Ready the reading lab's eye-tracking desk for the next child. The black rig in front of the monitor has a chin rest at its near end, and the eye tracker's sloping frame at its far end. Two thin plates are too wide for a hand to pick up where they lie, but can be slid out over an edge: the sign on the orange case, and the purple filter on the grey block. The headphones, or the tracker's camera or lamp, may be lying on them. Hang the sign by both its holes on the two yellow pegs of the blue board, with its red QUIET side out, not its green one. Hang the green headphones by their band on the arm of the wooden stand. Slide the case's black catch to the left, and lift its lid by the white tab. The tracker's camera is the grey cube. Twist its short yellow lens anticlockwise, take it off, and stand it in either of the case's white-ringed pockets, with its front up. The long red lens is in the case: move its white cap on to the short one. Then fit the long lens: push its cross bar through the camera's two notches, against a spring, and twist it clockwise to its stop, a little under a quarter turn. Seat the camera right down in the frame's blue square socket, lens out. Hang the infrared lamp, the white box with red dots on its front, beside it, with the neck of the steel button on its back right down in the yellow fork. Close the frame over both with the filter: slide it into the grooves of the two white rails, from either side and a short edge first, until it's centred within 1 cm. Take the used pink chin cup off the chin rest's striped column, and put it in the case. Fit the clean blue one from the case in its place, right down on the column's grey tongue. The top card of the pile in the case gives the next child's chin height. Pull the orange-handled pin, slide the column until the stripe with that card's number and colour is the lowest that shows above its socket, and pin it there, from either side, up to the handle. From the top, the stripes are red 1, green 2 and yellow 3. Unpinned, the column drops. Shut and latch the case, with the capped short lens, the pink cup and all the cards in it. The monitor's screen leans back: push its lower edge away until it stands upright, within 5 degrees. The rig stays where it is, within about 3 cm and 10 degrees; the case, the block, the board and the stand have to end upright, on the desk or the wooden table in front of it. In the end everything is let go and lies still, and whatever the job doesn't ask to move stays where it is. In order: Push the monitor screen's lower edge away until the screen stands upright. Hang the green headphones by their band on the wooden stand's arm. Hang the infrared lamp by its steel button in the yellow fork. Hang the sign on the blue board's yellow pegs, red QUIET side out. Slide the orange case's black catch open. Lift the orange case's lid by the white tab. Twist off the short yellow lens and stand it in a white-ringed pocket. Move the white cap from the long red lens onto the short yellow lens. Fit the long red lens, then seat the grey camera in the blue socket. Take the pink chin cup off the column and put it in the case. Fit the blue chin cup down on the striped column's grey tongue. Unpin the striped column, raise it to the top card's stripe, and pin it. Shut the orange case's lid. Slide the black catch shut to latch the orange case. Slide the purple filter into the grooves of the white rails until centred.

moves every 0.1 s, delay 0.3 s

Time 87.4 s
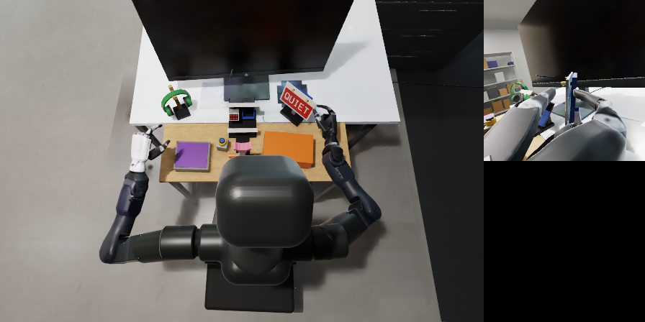C572 R576741392427472562558522578025e611748286 L429724354565530569477421556057e390742253

R501497466507496483500
R498493467508496483500e508498472
R497492468508496483500e505501472
R495492469508497485500
R491494470508497485500
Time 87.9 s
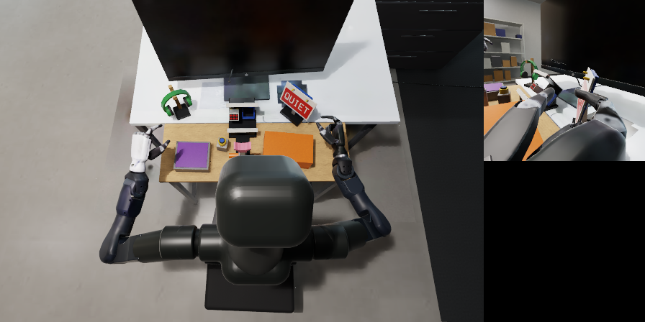C572 R577739377417486554555495583027e616747273 L429724354565530569477421556057e390742253

R490492472508496484500
R490490473509496484500
R490490475510497483500e502498482
R489491476509497484500e500501482
R488494477508498486500
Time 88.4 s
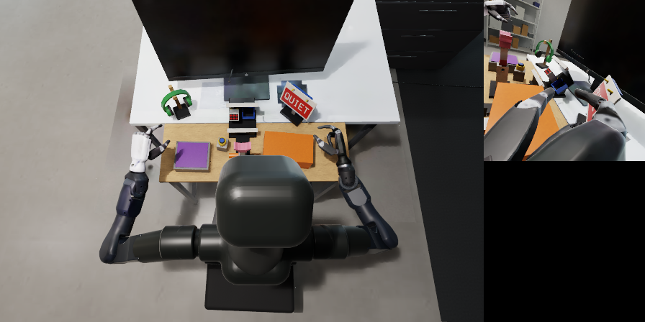C572 R571734363412503547544468584028e620745263 L429724354565530569477421556057e390742253

R485497478509498485500
R485499480509498484500
R486500481509498484500
R486501482509497484500
R486503484509497485500
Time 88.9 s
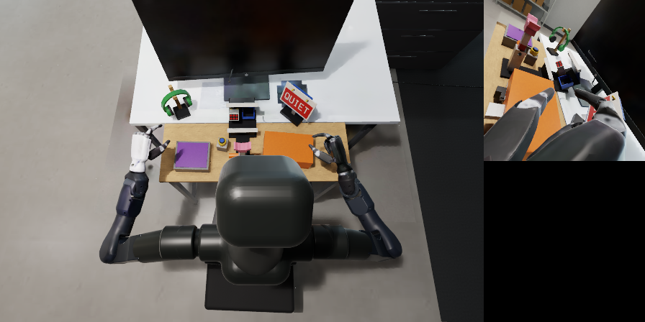C572 R563731351413521545526443578028e621743257 L429724354565530569477421556057e390742253

R486505486510498485500
R486507486510498485500
R485510487509498485500
R485512488509498485500
R485515490510498485500
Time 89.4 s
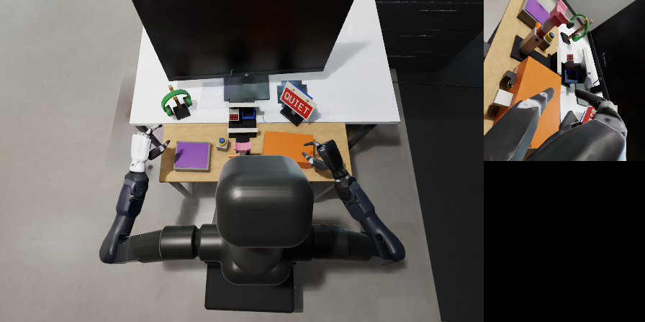C572 R555732343420538547503425566028e622742254 L429724354565530569477421556057e390742253

R485517491510498486500e501499502
R485520491509498486500e501499503
R486522492509497485500
R487523495510498485500
R487526496510498485500
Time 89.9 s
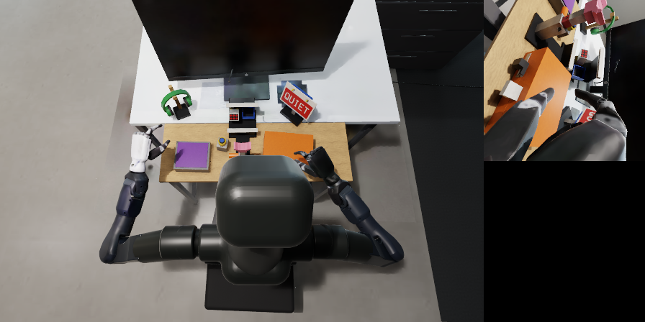C572 R547741338432551553478418552028e621743253 L429724354565530569477421556057e390742253

R486529497509498487500
R488527498508499489500e495506506
R491519499505499493500e498502506
R494515500505498494500
R496513501505499494500
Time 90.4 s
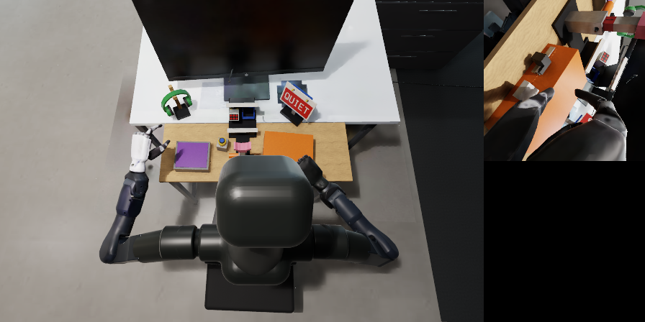C572 R541756335447560560452420537028e618746254 L429724354565530569477421556057e390742253

R495513500504499495500
R495510500503500496500
R497507500502500497500
R497506500502500498500e500500504
R498507501502500498500
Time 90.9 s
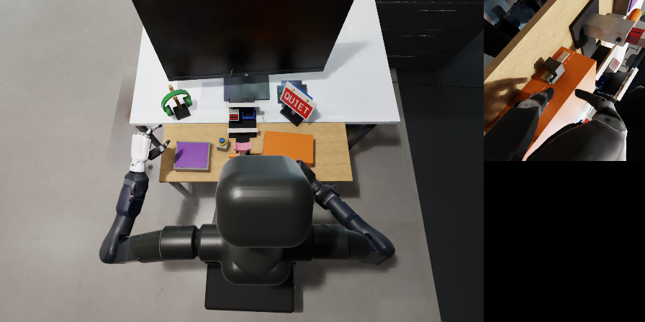C572 R538764335453561564442424530028e617748255 L429724354565530569477421556057e390742253

R498506500502499497500
R498506501502499497500
R498505501
R499502500
hold
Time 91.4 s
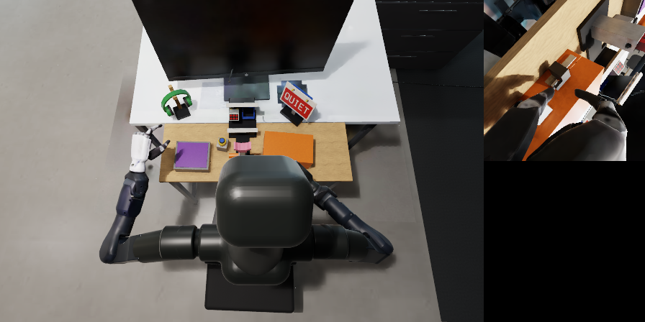C572 R537768335456561566439426528028e616749256 L429724354565530569477421556057e390742253

hold
hold
R494505505
R490511510501500500500
R488511512
R489508512
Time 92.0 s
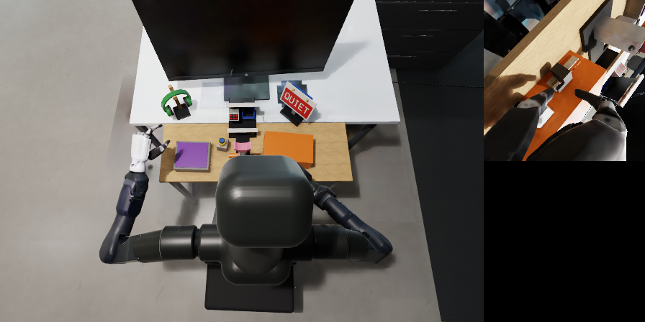C572 R537769335457562566438427527028e615750257 L429724354565530569477421556057e390742253

R488503508
R486500504
R486499501
R487499501
R489498500
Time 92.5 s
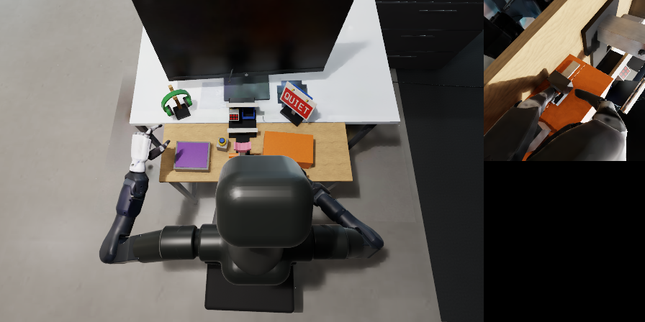C572 R532774340457561566438427527028e611754261 L429724354565530569477421556057e390742253

R490498500
R490498500
R490498500
R491498500
R494498500
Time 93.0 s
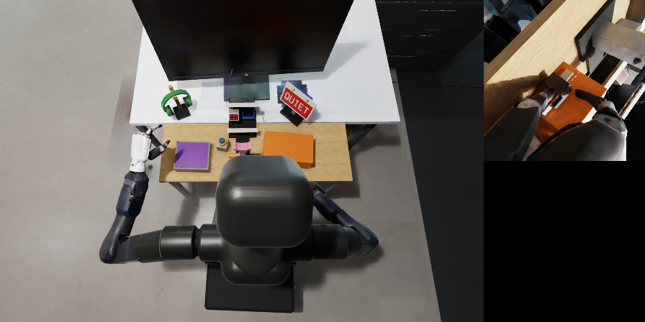C572 R528774340457561566438427527028e608756262 L429724354565530569477421556057e390742253

R496498500
R497498500
R497498500
R497498500
R497498500
R497498500
R498499500
R497498500
R498499500
R498499500
R498499500
R498499500
R504495496
R510492492
R516486484501502502500
R519484479501504503500
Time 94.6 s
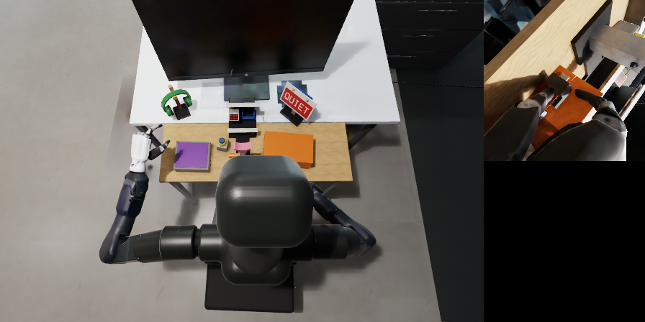C572 R526774340457561566438427527028e607757262 L429724354565530569477421556058e390742253

R522487480501509507500
R522489484502513511500
R520491486502515513500
R518490487501514514500
R517492490502514514500
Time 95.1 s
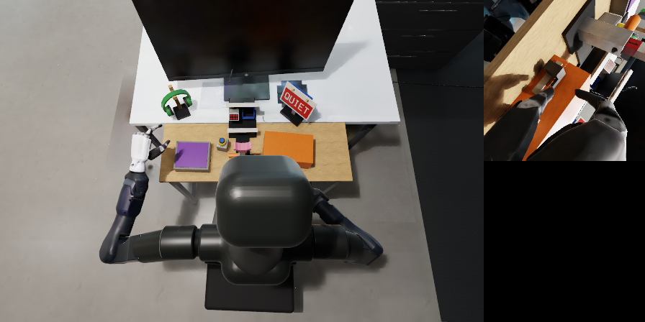C572 R532765334457554573446420527028e609755253 L429724354565530569477421556058e390742253

R518494494503515514500e468511461
R518502496502514514500e461514464
R519509497501514515500
R516515498501512513500
R513516499501509509500
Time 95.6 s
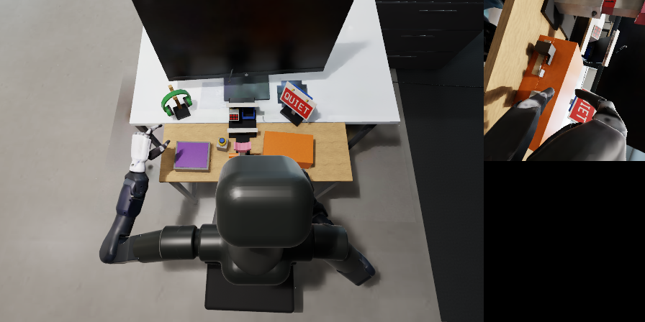C572 R540758331465538586473408529028e600758237 L429724354565530569477421556058e390742253

R511515500500507506500e474507489
R510512501500506505500e476506490
R507510500500504504500
R505509499499503503500
R506508499499503503500
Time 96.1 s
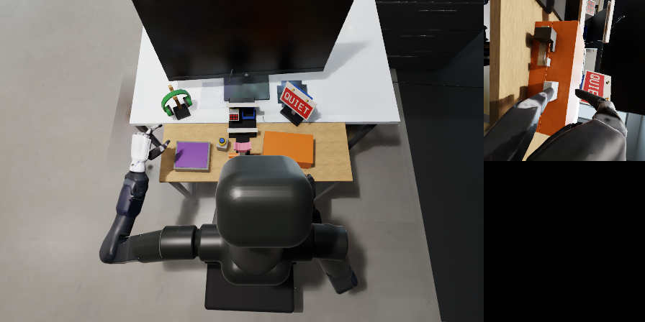C572 R547763331473529592493404529028e587762230 L429724354565530569477421556058e390742253

R507508499500503503500
R507508500500503502500e487503497
R505506500e490502497
R503503499
R502502498
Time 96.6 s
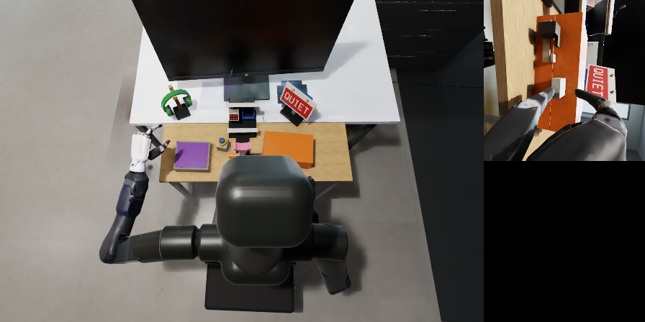C572 R549766332476527593499404528028e582764229 L429724354565530569477421556058e390742253

R502502498
R502502498
R502501499
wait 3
R498503509
R496506518
R495504520
R494499518
R497491511500498501500
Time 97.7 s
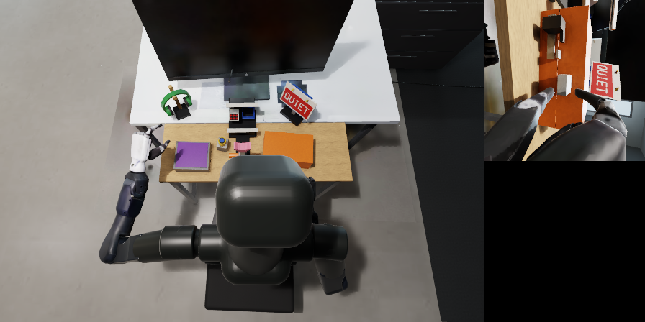C572 R550769333477529593500404529028e580765229 L429724354565530569477421556058e390742253

R499483507499498502500
R500471508496496503500e508498501
R502460511495495505500
R503453515497494506500
R503453519497494505500
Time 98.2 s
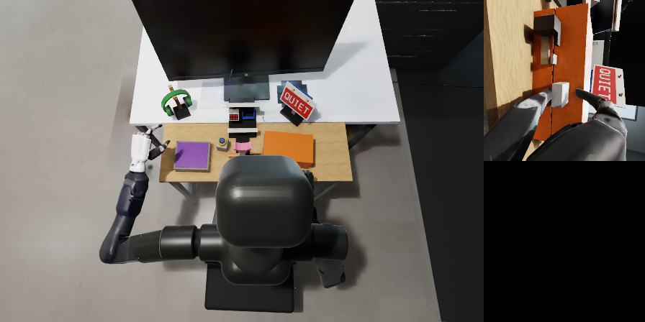C572 R548768339474533591501406534028e580766234 L429724354565530569477421556058e390742253

R504455525497494504500
R504455528498494505500
R504460533497494505500
R504463536497495505500
R505467538497496504500
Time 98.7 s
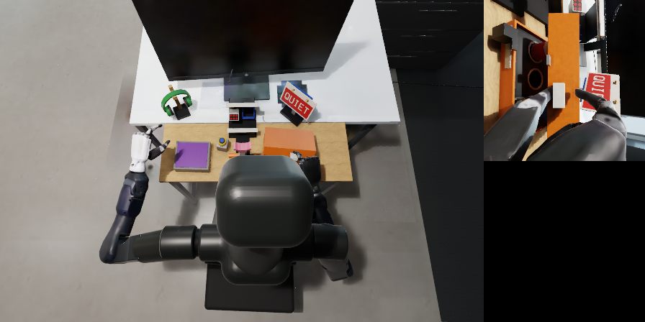C572 R549752347461541582507412548028e587766241 L429724354565530569477421556058e390742253

R504471539497496505500
R503479528499497503500
R503483529498497503500
R504487534496496505500
R504488529498498503500
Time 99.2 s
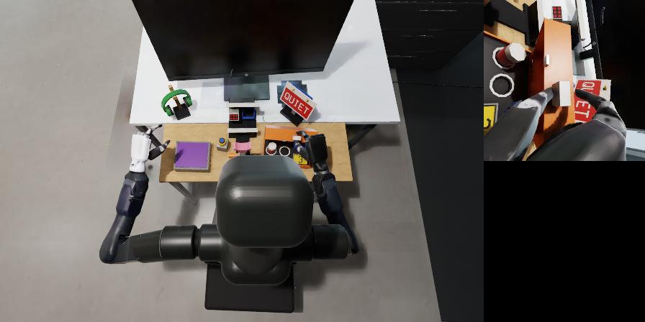C572 R550740362450545574511419557028e595765261 L429724354565530569477421556058e390742253

R504491526498498502500
R503494524497497503500
R503495523497498503500e497496523
R502495520498499502500e496497519
R502495513
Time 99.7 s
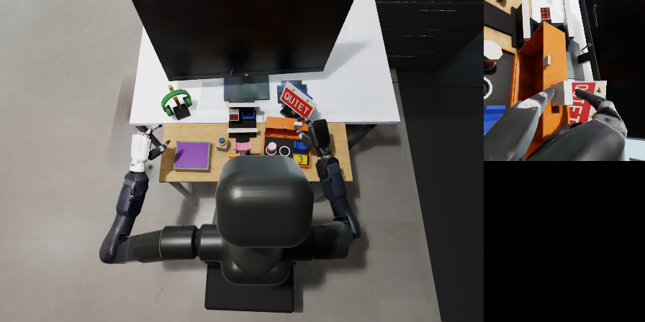C572 R552737374442546567513424563029e597762274 L429724354565530569477421556058e390742253

R502496511499499502500
R501497510498499502500
R501497510499499502500
R500497509
R500499509499499502500
